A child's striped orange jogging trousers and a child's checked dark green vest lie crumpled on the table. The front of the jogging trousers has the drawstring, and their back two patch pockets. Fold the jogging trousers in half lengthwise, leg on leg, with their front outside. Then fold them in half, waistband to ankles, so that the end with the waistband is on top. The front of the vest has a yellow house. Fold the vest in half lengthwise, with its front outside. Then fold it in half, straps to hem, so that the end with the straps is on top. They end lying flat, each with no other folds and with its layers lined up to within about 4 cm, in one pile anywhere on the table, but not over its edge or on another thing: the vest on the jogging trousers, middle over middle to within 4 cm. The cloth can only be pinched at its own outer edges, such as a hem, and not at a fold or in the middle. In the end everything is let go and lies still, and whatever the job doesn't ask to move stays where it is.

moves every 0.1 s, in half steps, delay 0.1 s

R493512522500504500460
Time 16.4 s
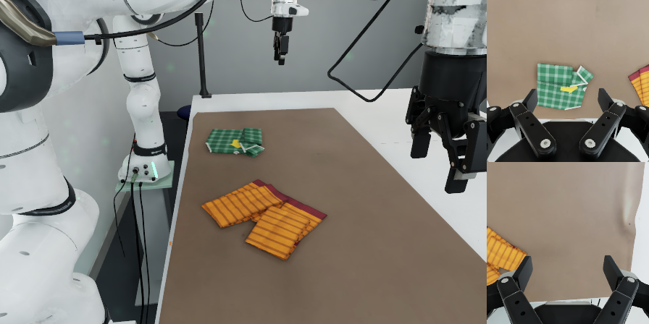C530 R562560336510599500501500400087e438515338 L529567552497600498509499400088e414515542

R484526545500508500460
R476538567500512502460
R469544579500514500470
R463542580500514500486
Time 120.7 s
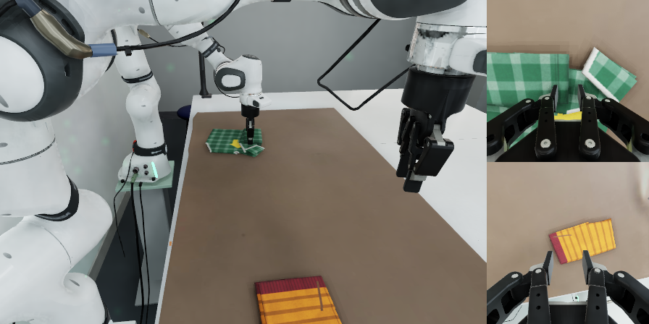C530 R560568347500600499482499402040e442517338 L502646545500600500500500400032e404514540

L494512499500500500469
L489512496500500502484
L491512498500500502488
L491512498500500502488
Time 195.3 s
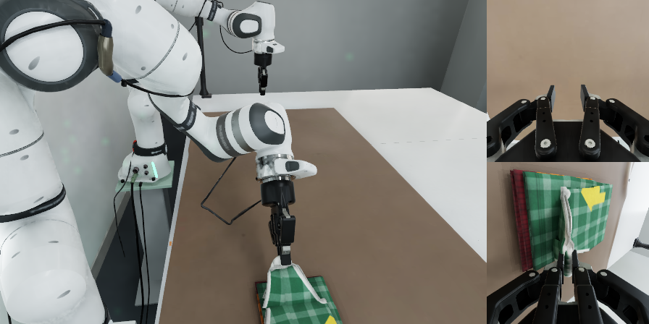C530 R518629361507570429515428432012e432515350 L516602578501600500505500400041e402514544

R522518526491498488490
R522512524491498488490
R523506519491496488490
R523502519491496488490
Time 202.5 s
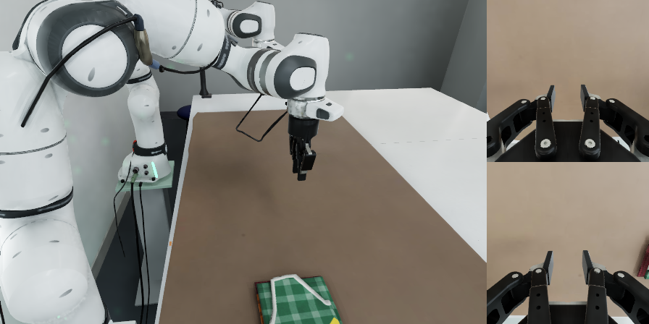C530 R534613424501600497516496401039e440518356 L516602578501600500505500400041e402514544

R505500511
R502500508
R499500504
hold
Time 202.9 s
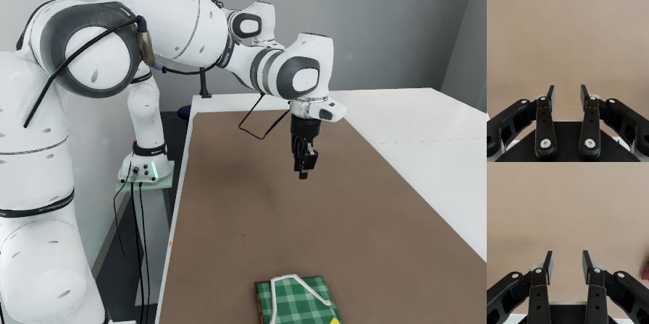C530 R535613426500600500516500401039e441518356 L516602578501600500505500400041e402514544

hold
hold
hold
hold
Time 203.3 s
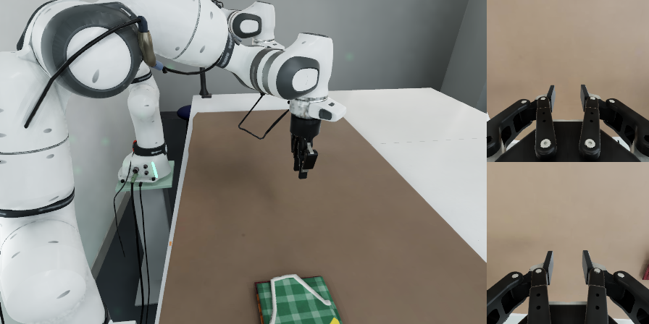C530 R535613426500600500516500401039e441519356 L516602578501600500505500400041e402514544

hold
hold
hold
hold
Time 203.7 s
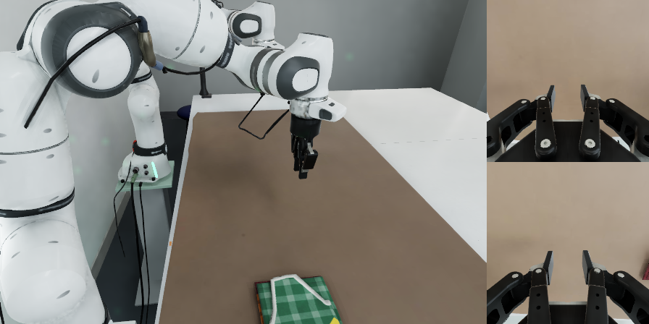C530 R535613426500600500516500401039e441519356 L516602578501600500505500400041e402514544

hold
hold
hold
hold
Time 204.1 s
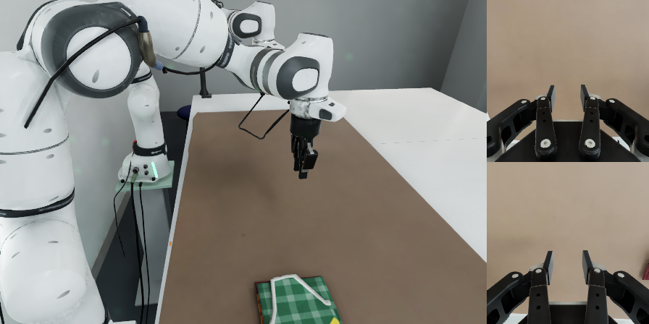C530 R535613426500600500516500401039e441519356 L516602578501600500505500400041e402514544

hold
hold
hold
hold
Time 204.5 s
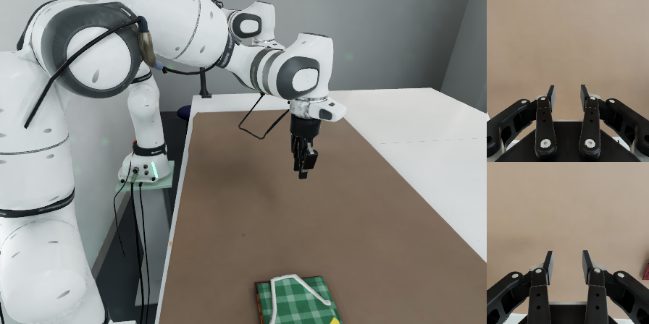C530 R535613426500600500516500401039e441519356 L516602578501600500505500400041e402514544

done
